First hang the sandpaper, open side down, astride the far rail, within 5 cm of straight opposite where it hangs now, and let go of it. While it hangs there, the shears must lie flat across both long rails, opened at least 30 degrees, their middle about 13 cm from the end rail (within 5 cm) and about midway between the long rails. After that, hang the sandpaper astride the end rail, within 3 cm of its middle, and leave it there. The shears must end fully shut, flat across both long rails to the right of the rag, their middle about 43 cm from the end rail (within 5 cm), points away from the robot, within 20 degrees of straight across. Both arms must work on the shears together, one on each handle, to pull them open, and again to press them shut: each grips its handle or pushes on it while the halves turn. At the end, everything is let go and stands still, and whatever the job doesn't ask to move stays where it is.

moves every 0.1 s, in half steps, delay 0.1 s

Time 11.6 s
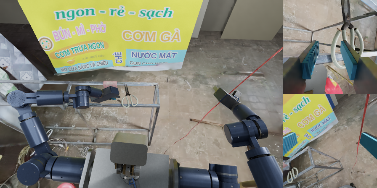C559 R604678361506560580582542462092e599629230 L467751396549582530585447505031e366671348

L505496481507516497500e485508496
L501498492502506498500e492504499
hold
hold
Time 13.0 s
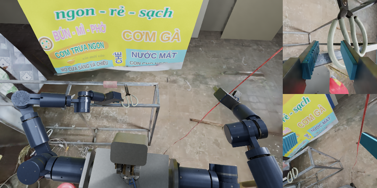C559 R604678361506560580582542462092e599629230 L473758394553579530584446496031e367675350

L515522506
L510514504498500500469
L502504498498500502469
L500500498500500500488
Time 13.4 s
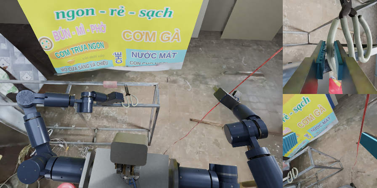C559 R604678361506560580582542462092e599629230 L475761395553579530584445496011e370677352

L500502498500500500490
L500500500500500500490
L500500500500500500490
L504484501502502500490
L506468503502504500490
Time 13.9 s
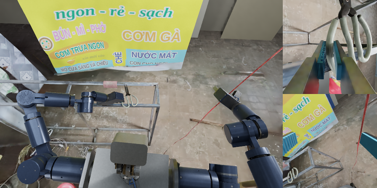C559 R604678361506560580582542462092e599629230 L475761395553580529584446496010e371677352

L511472506502508500490
L519480507500510500490
L519484507498510500490
L519486505498510500490
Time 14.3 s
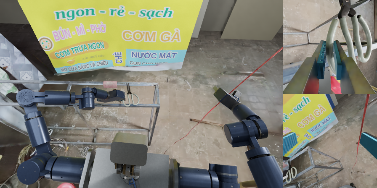C559 R604678361506560580582542462092e599629230 L478755397555579526584446489010e373675352

L519488505500510500490
L517488507500510500490
L517488507498510500490
L519488507498508500490
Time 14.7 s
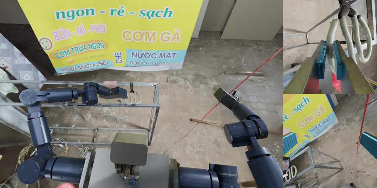C559 R604678361506560580582542462092e599629230 L482753398556580522583446483010e375676353

L519488505500510500490
L519488505500510498490
L514492504498506498490
L510494504498506500490
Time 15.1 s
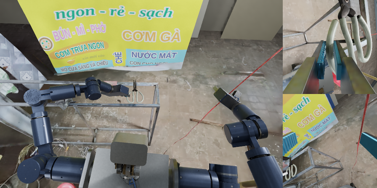C559 R604678361506560580582542462092e599629230 L486750400558579518581446477010e378679355

L506496503
hold
hold
hold
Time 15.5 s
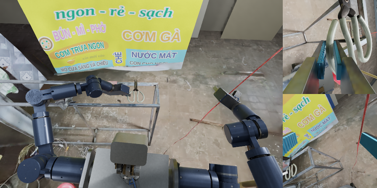C559 R604678361506560580582542462092e598629231 L486749400558580516580446476010e379680355

R480508511497498493500e485492516
R423534536489488480500e449476555
R358576554479476466500e414466596
R314620549473468463500e399474615
R316638525474464470500e408490609
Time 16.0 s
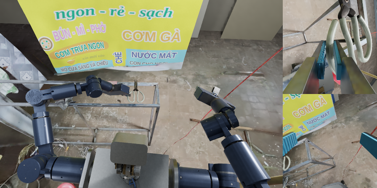C559 R582689369508567574592523469092e587625243 L486749400558580516580446476010e379680355

R374604504480474483500e440500571
R454544499491490492500e475502530
R494506501
hold
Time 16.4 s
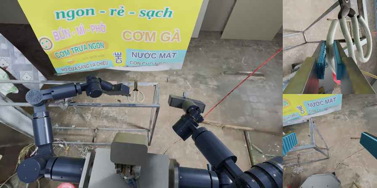C559 R560706370505573568598510482092e576623257 L486749400558580516580446476010e379680355

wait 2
R491506503500500502500e503498509
R471518514495496507500e507496533
R447534526490492513500e512496565
R424552532487492518500e516498590
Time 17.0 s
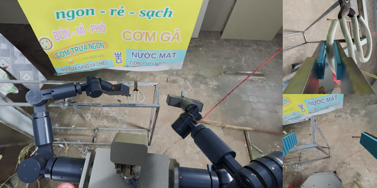C559 R556709372501575566598513483092e576623263 L486749400558580516580446476010e379680355

R407564536482490523500e519506610
R399570537479492527500e523516623
R400572533479496531500e525528625
R404570529479496531500e524538619
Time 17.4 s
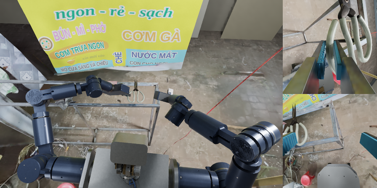C559 R533724381480582553594532486092e581627288 L486749400558580516580446476010e379680355

R415564525479500531500e521544607
R430556519481502527500e518546590
R449544514487502520500e514540567
R470526507492502511500e508524538
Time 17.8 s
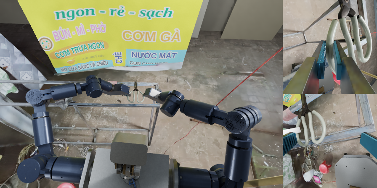C559 R518734385465583543586547480092e585634306 L486749400558580516580446476010e379680355

R489510502e504510515
hold
hold
hold
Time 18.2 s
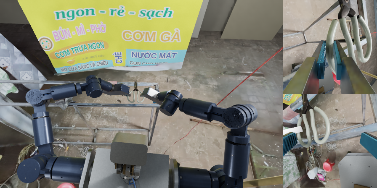C559 R515736386462583542584549479092e585637311 L486749400558580516580446476010e379680355

hold
R495510505500500500476
R492520511500500500476
R493514507500498500493
R493512507500498500460
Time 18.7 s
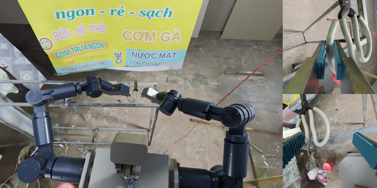C559 R515738387462583542584549479069e584638312 L486749400558580516580446476010e379680355

R490520511500500500461
R488522510500500500480
R488522510
R488522512
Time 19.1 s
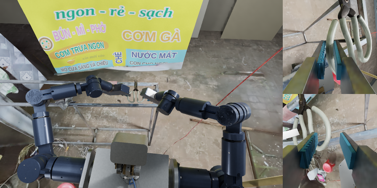C559 R512742389462583542584550479032e582641315 L486749400558580516580446476010e379680355

R493514507
R495514505
R492518509
R491518509
